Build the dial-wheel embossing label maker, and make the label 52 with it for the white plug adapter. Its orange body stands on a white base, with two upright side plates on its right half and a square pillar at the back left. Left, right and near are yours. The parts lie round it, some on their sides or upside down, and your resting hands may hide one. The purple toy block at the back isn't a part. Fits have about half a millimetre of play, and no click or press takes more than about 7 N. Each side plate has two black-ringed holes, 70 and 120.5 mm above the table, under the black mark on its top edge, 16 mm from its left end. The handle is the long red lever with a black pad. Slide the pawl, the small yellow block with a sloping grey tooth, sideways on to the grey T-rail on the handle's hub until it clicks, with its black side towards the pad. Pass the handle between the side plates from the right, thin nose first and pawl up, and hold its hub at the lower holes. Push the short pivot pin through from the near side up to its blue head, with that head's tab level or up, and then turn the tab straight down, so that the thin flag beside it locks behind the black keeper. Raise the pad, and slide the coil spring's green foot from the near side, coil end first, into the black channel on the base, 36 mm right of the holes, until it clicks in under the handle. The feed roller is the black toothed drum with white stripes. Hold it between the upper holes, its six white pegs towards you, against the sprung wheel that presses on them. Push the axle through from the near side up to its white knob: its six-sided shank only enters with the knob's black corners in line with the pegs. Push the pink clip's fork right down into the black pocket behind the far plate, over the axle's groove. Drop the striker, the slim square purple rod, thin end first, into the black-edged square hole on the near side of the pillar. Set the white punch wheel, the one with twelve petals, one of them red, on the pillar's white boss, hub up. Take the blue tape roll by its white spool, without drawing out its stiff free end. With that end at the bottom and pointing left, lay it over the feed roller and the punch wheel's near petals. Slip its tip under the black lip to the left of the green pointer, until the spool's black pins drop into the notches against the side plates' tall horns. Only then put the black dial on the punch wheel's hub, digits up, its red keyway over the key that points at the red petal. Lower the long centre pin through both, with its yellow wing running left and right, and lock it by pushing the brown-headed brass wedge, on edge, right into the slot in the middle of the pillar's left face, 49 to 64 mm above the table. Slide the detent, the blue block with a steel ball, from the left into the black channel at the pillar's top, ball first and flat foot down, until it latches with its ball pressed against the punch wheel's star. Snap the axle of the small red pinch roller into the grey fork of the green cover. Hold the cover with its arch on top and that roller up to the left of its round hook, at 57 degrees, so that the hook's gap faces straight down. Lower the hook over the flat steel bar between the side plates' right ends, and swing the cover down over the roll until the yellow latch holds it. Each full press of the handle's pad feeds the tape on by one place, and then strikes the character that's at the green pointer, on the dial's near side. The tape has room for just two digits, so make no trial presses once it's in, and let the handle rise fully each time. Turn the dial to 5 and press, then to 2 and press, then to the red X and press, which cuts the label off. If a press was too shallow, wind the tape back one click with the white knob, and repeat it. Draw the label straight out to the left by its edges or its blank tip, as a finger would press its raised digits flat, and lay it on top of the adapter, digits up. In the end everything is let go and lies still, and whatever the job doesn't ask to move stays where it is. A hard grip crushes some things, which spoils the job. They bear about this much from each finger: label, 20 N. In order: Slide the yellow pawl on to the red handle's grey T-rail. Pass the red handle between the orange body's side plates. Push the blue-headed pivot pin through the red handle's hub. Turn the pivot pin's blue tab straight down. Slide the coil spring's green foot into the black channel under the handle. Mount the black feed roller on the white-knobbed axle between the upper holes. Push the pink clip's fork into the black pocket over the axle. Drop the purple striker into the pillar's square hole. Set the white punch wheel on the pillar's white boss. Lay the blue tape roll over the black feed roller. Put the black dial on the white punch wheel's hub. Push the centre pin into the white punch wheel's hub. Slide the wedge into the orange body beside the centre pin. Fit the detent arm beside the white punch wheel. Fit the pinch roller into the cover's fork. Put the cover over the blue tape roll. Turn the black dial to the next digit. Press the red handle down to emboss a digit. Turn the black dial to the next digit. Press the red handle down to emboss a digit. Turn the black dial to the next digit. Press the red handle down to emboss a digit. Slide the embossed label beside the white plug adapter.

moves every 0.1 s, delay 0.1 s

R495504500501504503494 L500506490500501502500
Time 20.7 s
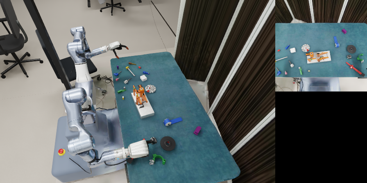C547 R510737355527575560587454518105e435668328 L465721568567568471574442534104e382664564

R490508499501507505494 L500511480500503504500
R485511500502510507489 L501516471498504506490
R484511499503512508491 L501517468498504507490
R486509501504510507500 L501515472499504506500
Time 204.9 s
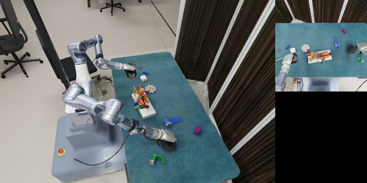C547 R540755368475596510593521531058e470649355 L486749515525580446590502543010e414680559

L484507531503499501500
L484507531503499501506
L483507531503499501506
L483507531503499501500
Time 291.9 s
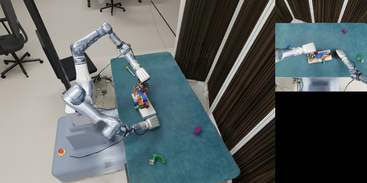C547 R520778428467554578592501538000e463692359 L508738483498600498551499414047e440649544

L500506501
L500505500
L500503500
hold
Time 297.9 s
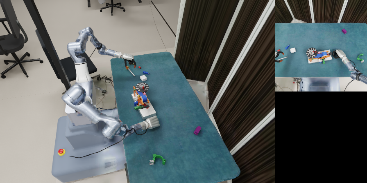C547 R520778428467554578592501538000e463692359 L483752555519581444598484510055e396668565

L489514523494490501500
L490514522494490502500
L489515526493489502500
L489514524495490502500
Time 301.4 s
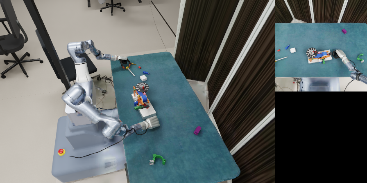C547 R520778428467554578592501538000e463692359 L470777587544565438581501558052e395691558

L501501499500500500485
L500500500500500500485
hold
hold
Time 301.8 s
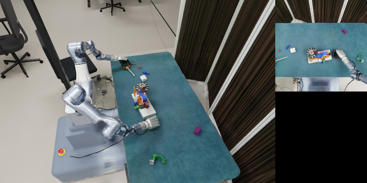C547 R520778428467554578592501538000e463692359 L471778586544565438581501558035e396692557

hold
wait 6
L500500500500500500466
L500500500500500500466
L500500500500500500478
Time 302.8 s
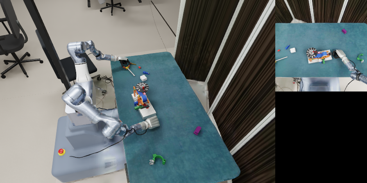C547 R520778428467554578592501538000e463692359 L471778586544565438581501558027e396691558

L500500500500500500478
L500500500500500500478
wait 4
L500486500
L500473500
L504464495504503498490
L506465486509508496490
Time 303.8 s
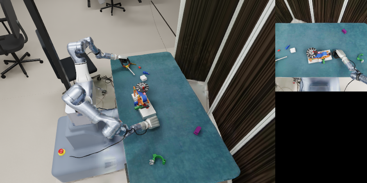C547 R520778428467554578592501538000e463692359 L471770584542567439583499556027e393683561

L509469476511511495490
L509473474512512495490
L509475472512512495490
L509475472513513495490
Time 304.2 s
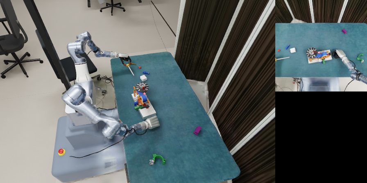C547 R520778428467554578592501538000e463692359 L474759573536576445591485539027e391675564

L510475472512513495490
L510475472512513495490
L510476471512513495490
L510475471513514495490
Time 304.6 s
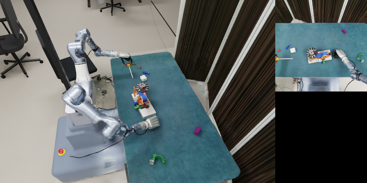C547 R520778428467554578592501538000e463692359 L477751563531582452595476520027e390669565

L510475471513514495490
L511475471513513495490
L510476470512513495490
L510476470512513495490
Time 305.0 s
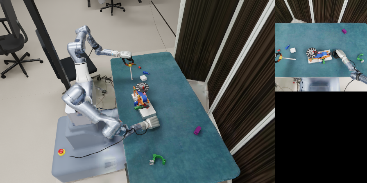C547 R520778428467554578592501538000e463692359 L481742551528589463595468495027e392663565

L510476470513514495490
L510476470513514496490
L509476471513514496490
L509476470513514495490
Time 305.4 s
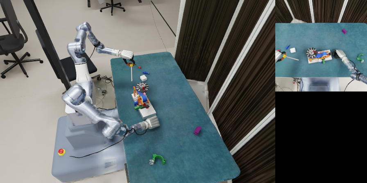C547 R520778428467554578592501538000e463692359 L485731537528593477588465468027e395655565

L510477470513513495490
L510477470513513496490
L509477470513514496490e514476494
L509477470514514496490
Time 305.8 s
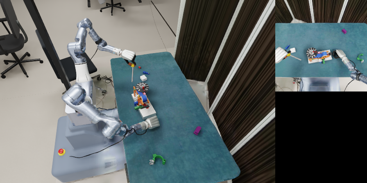C547 R520778428467554578592501538000e463692359 L489723526531594488579468448027e398648563

L509477470514513495490
L510477470513513495490
L512477469513513495490
L513477468515513495490
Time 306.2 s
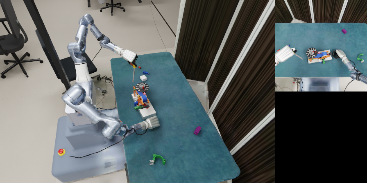C547 R520778428467554578592501538000e463692359 L493714514536593500565475428027e404639560

L514477467515512495490
L516477467515511494490
L516479468513510494490
L515482470512509495490
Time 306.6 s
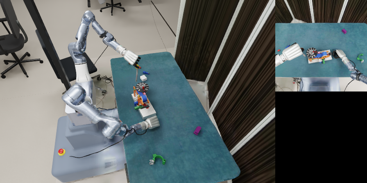C547 R520778428467554578592501538000e463692359 L499705501544589513551488415027e409632556

L511486478509507496490
L509491480507505497490
L509494483506504497490
L507496483504503498490
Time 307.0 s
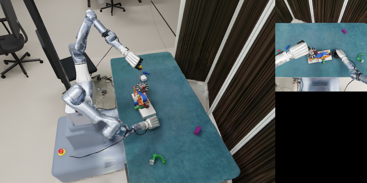C547 R520778428467554578592501538000e463692359 L504700491551583521541497409027e414630553

L506496487504503498490
L503498490
L503500492
L503503493
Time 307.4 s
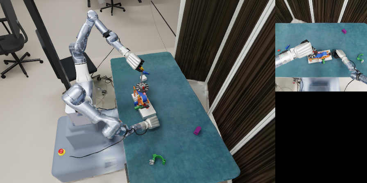C547 R520778428467554578592501538000e463692359 L506699488553582522539500408027e417630552

L502503492
L502502493
L502502492
L502502493
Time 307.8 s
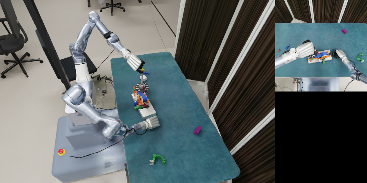C547 R520778428467554578592501538000e463692359 L507700485554581522539500408027e420632552

L501502496
hold
hold
hold
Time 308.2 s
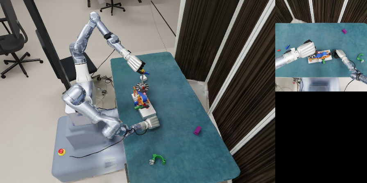C547 R520778428467554578592501538000e463692359 L508700484553582522539500408027e421633552

hold
L499503499501501499490
L499506499501502499490
L498506498501502500490
L500505500
L500507500
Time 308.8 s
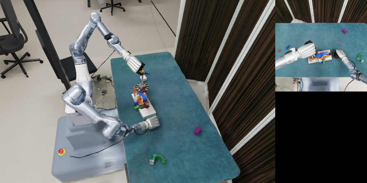C547 R520778428467554578592501538000e463692359 L507702483554581522537501407027e422634552

L500506500
L500503500
L500502500
L500503500
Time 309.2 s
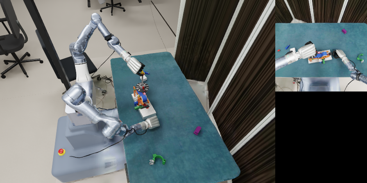C547 R520778428467554578592501538000e463692359 L507705483555581523536501407027e423636552

L500503500
L500502500
L500503501
L500505501
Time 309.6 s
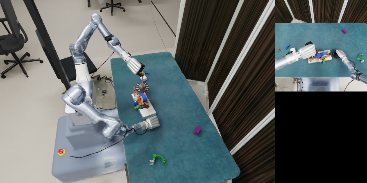C547 R520778428467554578592501538000e463692359 L507706483555581522536501407027e423636552

L500507501
L500506500
L500505501
L500503501
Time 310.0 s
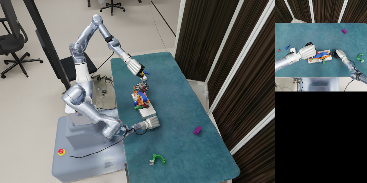C547 R520778428467554578592501538000e463692359 L507708483555581522536501407027e424638553

hold
hold
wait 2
L500504500
L500507500499500500490
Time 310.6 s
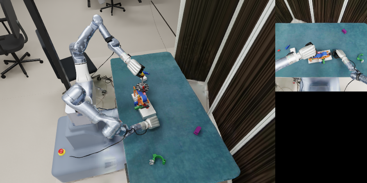C547 R520778428467554578592501538000e463692359 L507708483555581522536501407027e424639553

L500506501
L500505501
L500506500
L500508501
